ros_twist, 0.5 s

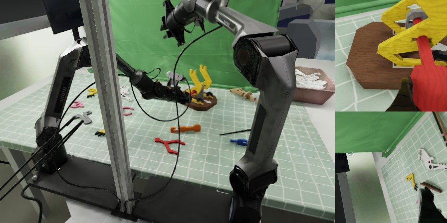R 360 30 364, 60 60 -53, -28 -46 -84, 23. L 440 -36 77, 81 -39 -43, -43 -90 1, 44. Camera -390 -207 531, 81 25 -54, 29 -96 0

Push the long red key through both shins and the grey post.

right_twist: {linear: {x: 0.000, y: 0.000, z: 0.000}, angular: {x: 0.00, y: 0.00, z: 0.00}}
right_gripper: {position: 0.023}
left_twist: {linear: {x: 0.019, y: -0.010, z: 0.000}, angular: {x: 0.00, y: 0.00, z: 0.00}}
left_gripper: {position: 0.000}
